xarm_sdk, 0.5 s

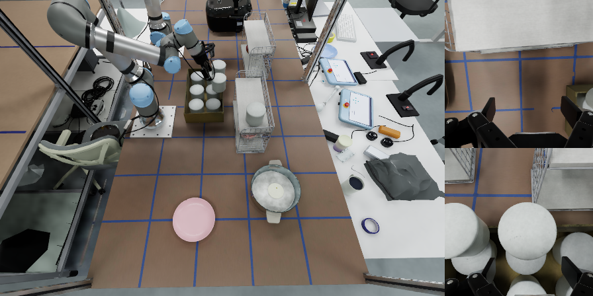R 359 -173 193, 37 1 -93, 2 -100 0, 87. L 518 233 353, 4 0 -100, -3 -100 0, 87. Camera 427 -1134 1008, 0 49 -87, 100 -1 -1
right.set_servo_cartesian([359.0, -172.7, 193.1, 180.0, -21.8, 1.4])
right.set_gripper_position(846)
left.set_servo_cartesian([518.0, 233.4, 352.5, 179.8, -2.5, -1.6])
left.set_gripper_position(845)

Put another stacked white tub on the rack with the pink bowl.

right.set_servo_cartesian([368.7, -173.6, 173.4, 180.0, -20.8, 1.3])
right.set_gripper_position(850)
left.set_servo_cartesian([518.0, 233.4, 352.6, 179.8, -2.5, -1.6])
